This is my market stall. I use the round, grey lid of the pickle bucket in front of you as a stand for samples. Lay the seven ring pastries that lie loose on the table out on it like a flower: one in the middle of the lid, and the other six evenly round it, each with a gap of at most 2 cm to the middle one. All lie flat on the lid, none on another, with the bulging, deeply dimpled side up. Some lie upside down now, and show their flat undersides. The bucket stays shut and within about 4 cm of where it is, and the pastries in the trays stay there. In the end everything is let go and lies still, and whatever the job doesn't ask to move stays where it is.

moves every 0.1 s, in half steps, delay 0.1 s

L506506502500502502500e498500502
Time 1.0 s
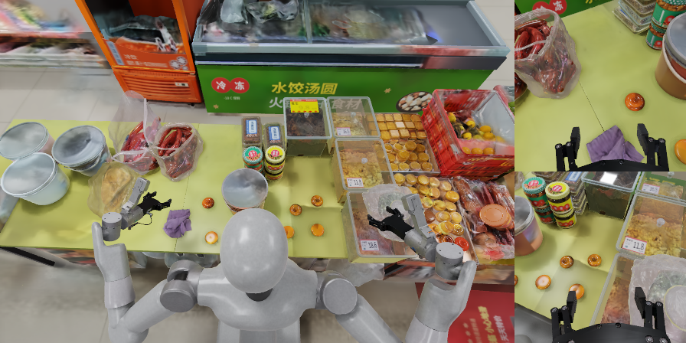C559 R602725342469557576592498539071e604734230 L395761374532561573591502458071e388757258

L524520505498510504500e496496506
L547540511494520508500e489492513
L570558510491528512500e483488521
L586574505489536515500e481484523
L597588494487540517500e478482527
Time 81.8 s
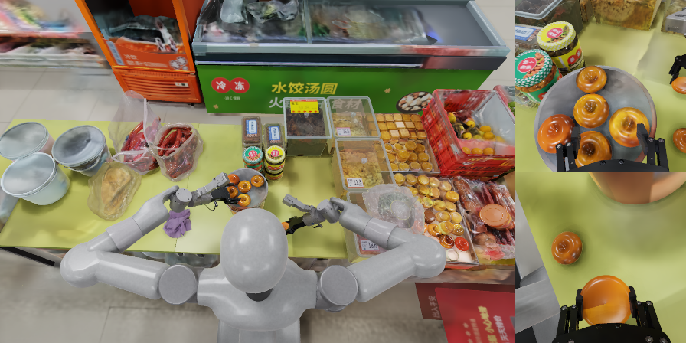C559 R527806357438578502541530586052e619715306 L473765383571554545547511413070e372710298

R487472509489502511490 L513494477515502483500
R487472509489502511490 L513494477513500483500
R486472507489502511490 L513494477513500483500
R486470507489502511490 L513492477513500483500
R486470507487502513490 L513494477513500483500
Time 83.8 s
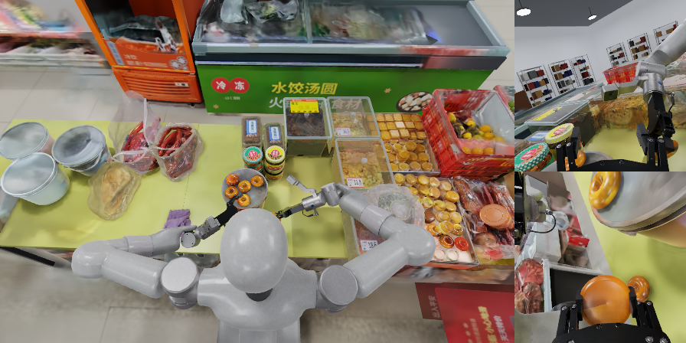C559 R513780360411541480523577559052e614716315 L486751363583476551556526421070e374721303

R484476503487502511490 L515484483515502483500
R486476503487502511490 L513484483515502483500
R488480503489502509490 L509488488511500487500
R490486503492502508490 L506494492507500490500
R494492502 L504496496
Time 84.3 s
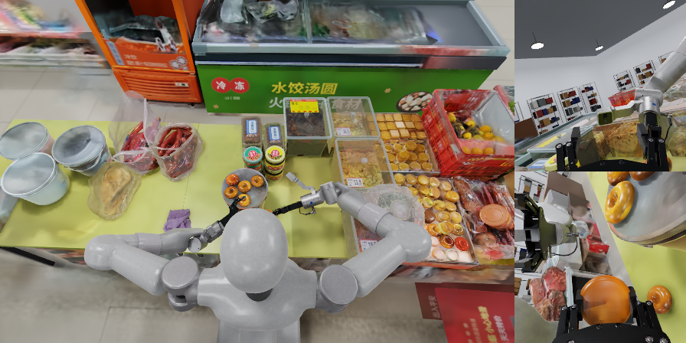C559 R509774361407531478516585550052e613717317 L489747359579459546559528424070e378728310

hold
hold
hold
R490488499496500506490e498504504
R466462498481504519490e491516512
R442432499462506534490e485530517
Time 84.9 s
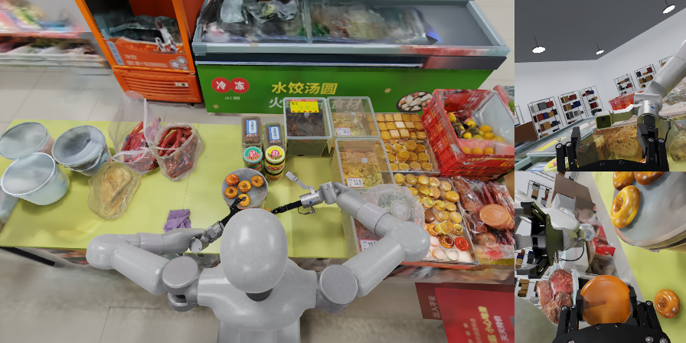C559 R507771361406524478512588545052e612719318 L489747359578457545559528424070e378729311

R434414500451506543490e479542521
R442410507449506547490e477546521
R459424512455504541490e479542515
R477454511472502526490e485530509
R492484506489500509490e494514504
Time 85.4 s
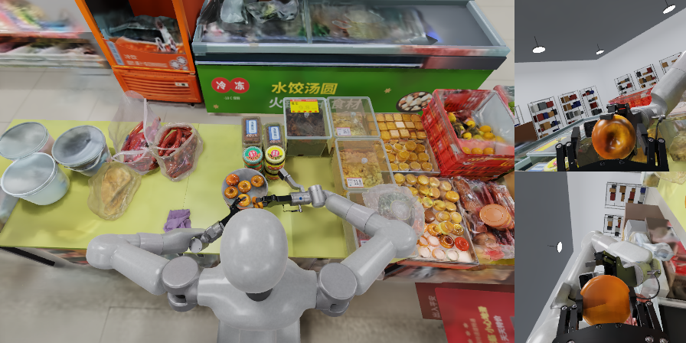C559 R494750363404481482479597508052e607727322 L490747359578457545559528424070e378729311

hold
hold
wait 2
L510500507
L519500513
L523500515
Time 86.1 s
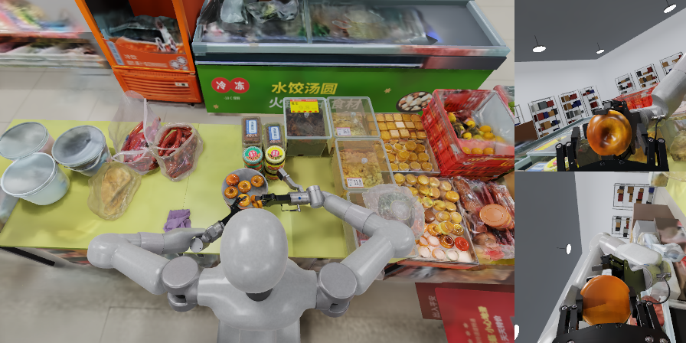C559 R494749364404478482477597505052e607729323 L491747360578458546559528424070e379729312

L523498515
L521500515
L519500515
L512500509500500502460
L504498502500500502460
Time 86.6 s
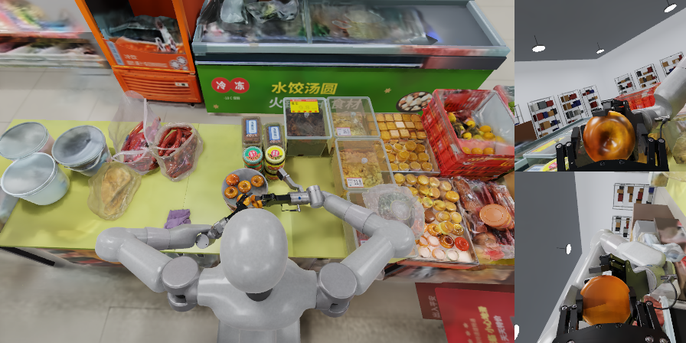C559 R494749364404478482477597505052e607729323 L496747364578458546559528424064e382731317

L500498498500502500460
L500498500500500500460
L500498500500500500460
L500498500500500500460
R500500498500500500520
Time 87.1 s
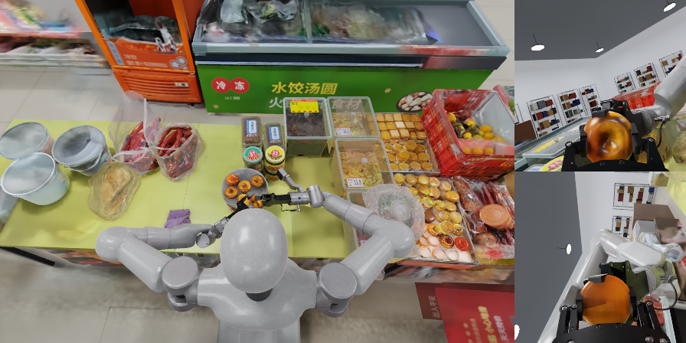C559 R493749364404478482477597505052e607729323 L496747364579458546559528424049e382731317

R500500498500500500520
R500500500500500500517
R500500500500500500505
hold
hold
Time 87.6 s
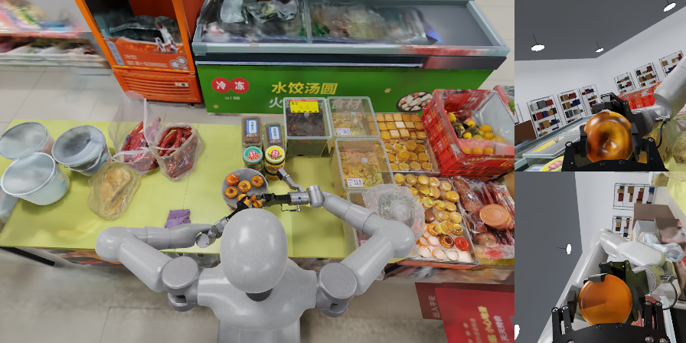C559 R493748364404478482476597505070e607729323 L496747364579458546559528424049e382731317

hold
R504502504 L496500496
R508502506 L492500494
R515504513e502510496 L487498487
R519504517e500508496 L483498483
R519512515506502494500 L479502489496500504490
R516520507513500489500 L476506493491500510490
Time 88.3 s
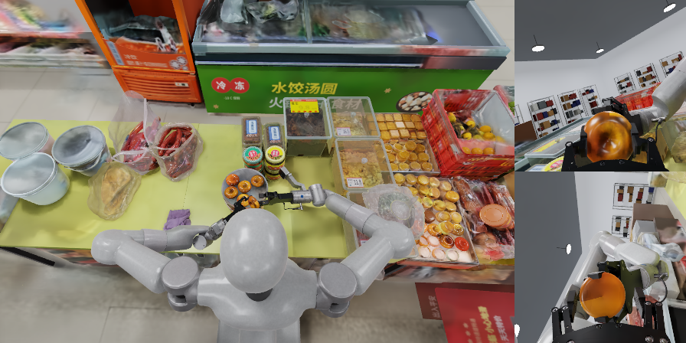C559 R497750366404479482478597506070e607730322 L493747361579459546559528424049e380729314

R516520505517500489500 L476504501491498512490
R516518503515500489500 L476504507491498512490
R514520503515500489500 L477506513489500511490
R512522501515498489500 L479508515489498513490
R510522499515498489500 L481508515491498514490
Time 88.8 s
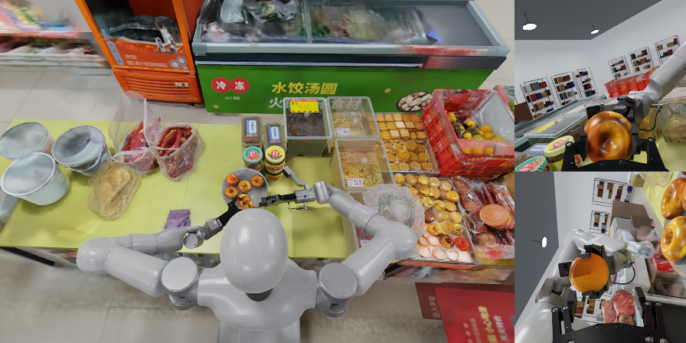C559 R500757366403492479488598518070e608728321 L487748362582472549556526421049e375722305

R510522501515500489500 L481508517491500512490
R510522499515500489500 L483508521491498512490
R508522496515498489500 L485508521491498512490
R508522496515498487500 L487508519491500512490
R508522496515500487500 L489508521491498512490
